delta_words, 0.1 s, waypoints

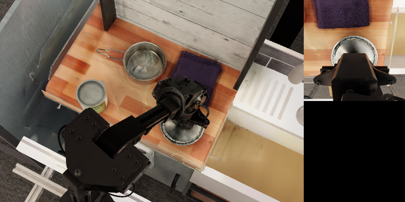R 66 822 263, 0 100 0, 89 0 -46, 14. Camera 865, 0 94 35, 100 0 0

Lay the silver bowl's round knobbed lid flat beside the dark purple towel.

R left 2 down 12 near 3 tipnear 1 tipleft 1 close 14
